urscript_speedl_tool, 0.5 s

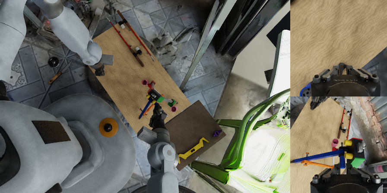R 58 1046 183, -1 69 73, 54 -61 58, 13. L -231 1252 401, 1 100 0, -10 0 -100, 18. Camera 1424, 0 98 21, 100 0 0

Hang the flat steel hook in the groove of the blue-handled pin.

speedl(in_tool([0.000, 0.000, 0.000, 0.00, 0.00, 0.00]), a=5) # right
rq_move(255) # right
speedl(in_tool([0.061, 0.032, -0.103, -0.26, 0.31, -0.03]), a=5) # left
rq_move(255) # left
